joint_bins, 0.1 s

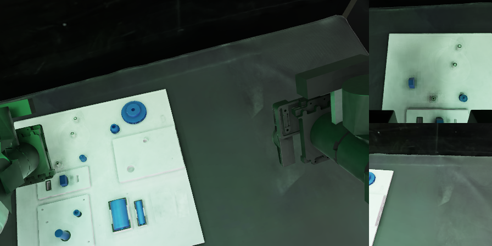R joints 1 72 71 -40 0 0, 340 -244 236, 76 1 -65, 1 -100 0, 73. L joints -5 114 92 -35 -2 0, 472 212 101, 55 -2 -84, -7 -100 -2, 23. Camera 182 -7 757, 41 -11 -91, -31 -95 -2

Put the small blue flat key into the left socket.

128 128 128 128 128 128 253 130 140 143 117 129 129 80
